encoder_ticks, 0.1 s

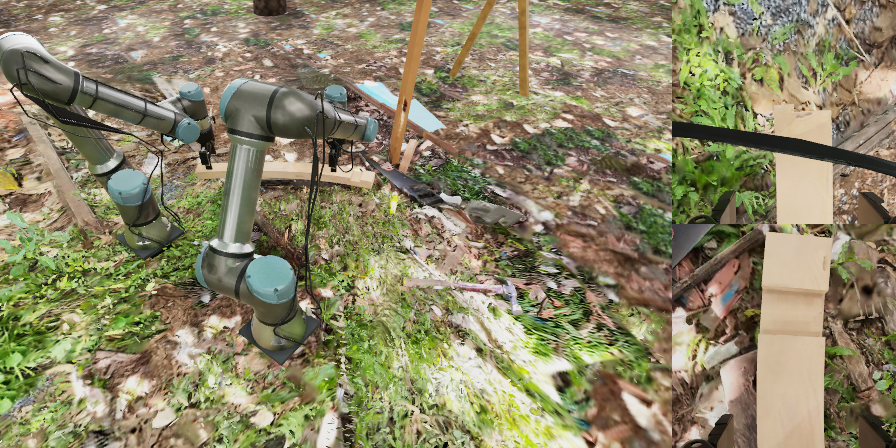R joints 103 -59 89 -127 -87 -103, 640 -11 139, 10 7 -99, -90 -43 -12, 87. L joints 77 -103 142 -133 -85 38, 359 387 140, 10 8 -99, 77 63 13, 87. Camera -418 -825 1040, 59 45 -67, 61 -79 0
3216,1382,3063,601,1058,879,87,2928,881,3659,529,1085,2485,87

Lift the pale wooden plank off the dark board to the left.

3221,1400,3072,571,1051,893,82,2943,928,3673,462,1080,2506,75
